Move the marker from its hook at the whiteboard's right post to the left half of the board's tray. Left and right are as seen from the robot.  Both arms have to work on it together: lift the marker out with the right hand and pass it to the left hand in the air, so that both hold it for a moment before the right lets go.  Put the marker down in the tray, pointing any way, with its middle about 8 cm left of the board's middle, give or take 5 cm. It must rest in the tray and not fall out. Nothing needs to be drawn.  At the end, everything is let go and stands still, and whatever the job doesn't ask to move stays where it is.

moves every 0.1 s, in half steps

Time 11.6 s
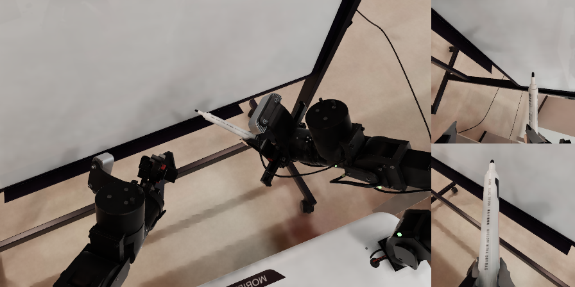C566 R513662325424552539546501589014 L478655309523551583533416542054

R457496478502492501490 L522486514500498480500
R458498476501490503490 L524486514500500480500
R466498482501492503490 L519488512500500485500
R475496487 L516488509501500487500
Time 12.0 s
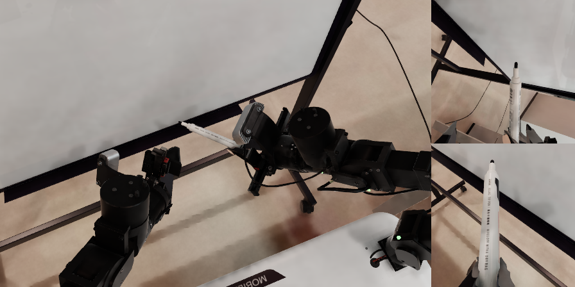C566 R506662321422552534540501592014 L481654311527550582525414544054

R479496489502496501490 L514488508502500490495
R482496492 L512488507502500490495
R483496493502496501490 L510488508501500492500
R485498494 L510488508503500493500
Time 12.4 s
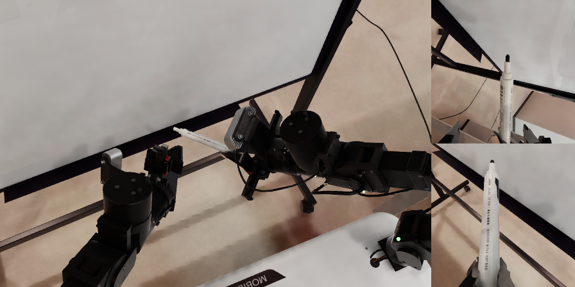C566 R503662319421552532538500593014 L483654312529549582521413545049

R485498494 L510488506503500493500
R485498494501498503490 L510488506503500493500
R486496496 L508490506500500494500
R492496499 L505490504
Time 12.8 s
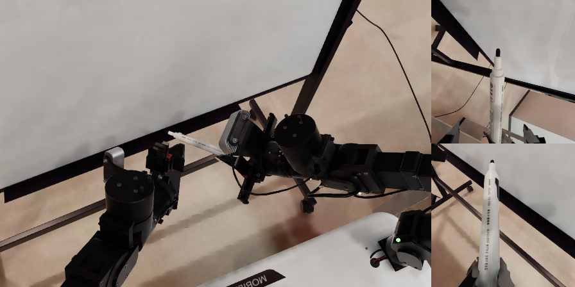C566 R501662317420552531536500593014 L484654313530549582518413545049

R496496500 L504490502
R497496503 L504492502
R497496503 L502492501
R497496503 L502494501
L502494501
L502494501
L502494501
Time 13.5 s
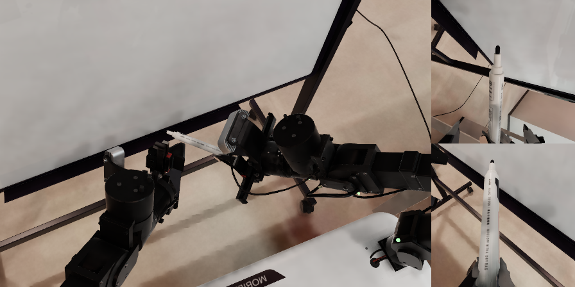C566 R500662317420552531537500593014 L484653313531548582517412545049

L502494501
L502494501
L502494501
L502494501
L502496501
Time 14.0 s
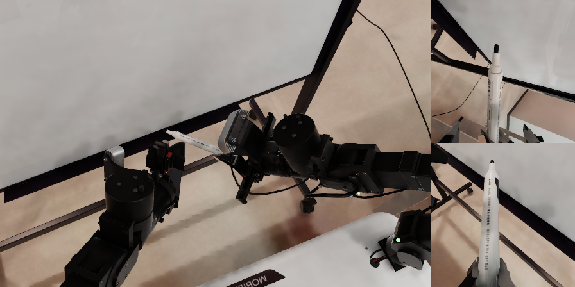C566 R500662317420551531537500593014 L484653313531548582517412545049

hold
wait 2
L509508510503500503500
L519516523504502506500
L522520531504500506492
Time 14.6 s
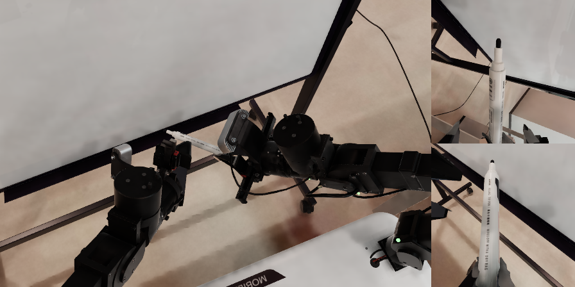C566 R500662317420551531537500593014 L487655315531549582519413545047

L517514533506500507492
L514510530506500507500
L512508524504500506500
L509506519
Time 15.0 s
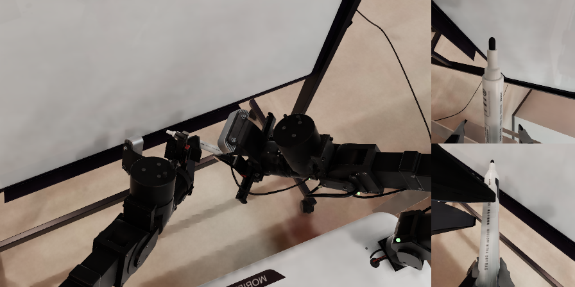C566 R500662317420551531537500593014 L490658320531548582522413544042

L502504512
L500504511503498503495
L501504513503498503495
L503506514
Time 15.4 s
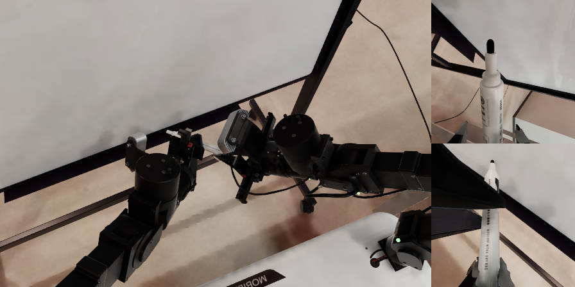C566 R500662317420551531537500593014 L491659322530548582522413543037

L505506515
L503504514
L501502509504500502463
L498500506504500502463
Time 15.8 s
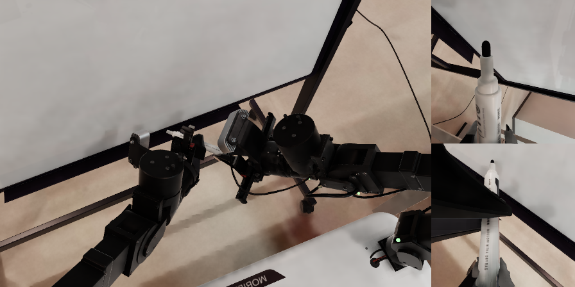C566 R500662318420551531537500593014 L492660323530548583522412543018

L497500503502500501478
L497502503501500503486
L497500501501500503486
L497502501501500503486
L497502503
L497502503
L497502501
L497502501
L495502502
L495502502
hold
R501500498500498500526
R503502499500498500526
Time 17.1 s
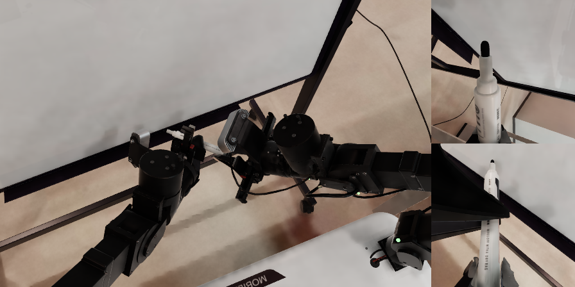C566 R500662318420551532537500593028 L492660324530548583523412542014

R501500498500498500520
hold
hold
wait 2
R511496500 L485508500498494499490
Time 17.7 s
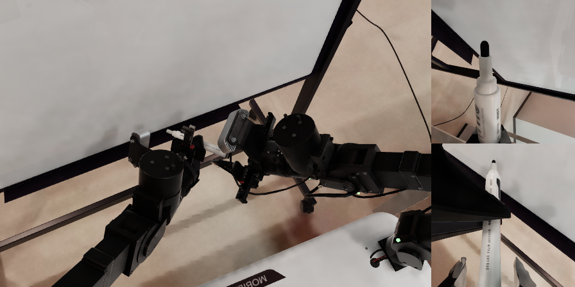C566 R500661317420551531536500593039 L492660324530548583523412542014

R519492501501502498500 L470514500496490498490
R528490501499506497505 L448524500494484498490
R535492499500506496505 L435528501494480498490
R530496502500506496500 L445520501495482496490
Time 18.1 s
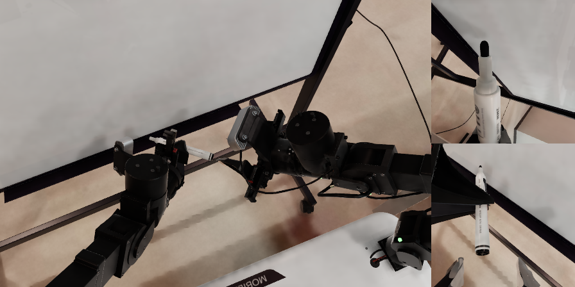C566 R504657317420550533538500593043 L482666324521551583519414548014

R527498503500506496500 L445518501495482496490
R530498502499508497500 L439520501495480496490
R532494502499508497500 L431528499495478496490
R524498504499506497500 L454518500497484497490
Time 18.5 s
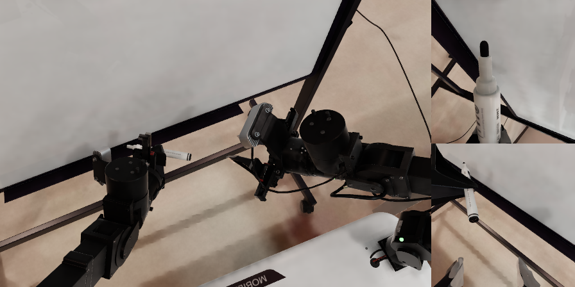C566 R509655317421550535541500591043 L470670324512554584511416553014

R523500501498506495506 L454518502495484496490
R528498501498506495506 L443524502495482496490
R532494502499506497500 L429534499493478497490
R523496503 L453524498494486498490
